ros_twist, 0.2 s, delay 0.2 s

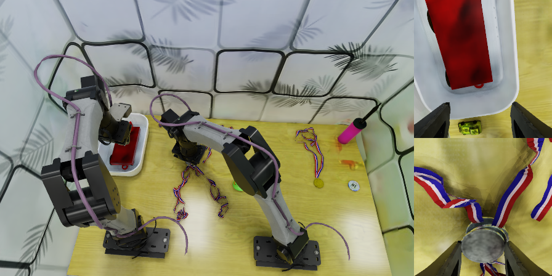R 281 97 26, 0 0 -100, -34 -94 1, 35. L 276 319 159, 12 -3 -99, -14 -99 1, 51. Camera -96 20 879, 49 2 -87, 7 -100 2

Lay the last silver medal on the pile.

right_twist: {linear: {x: -0.001, y: -0.004, z: 0.002}, angular: {x: 0.00, y: 0.00, z: 0.00}}
right_gripper: {position: 0.050}
left_twist: {linear: {x: 0.000, y: 0.000, z: 0.000}, angular: {x: 0.00, y: 0.00, z: 0.00}}
left_gripper: {position: 0.052}
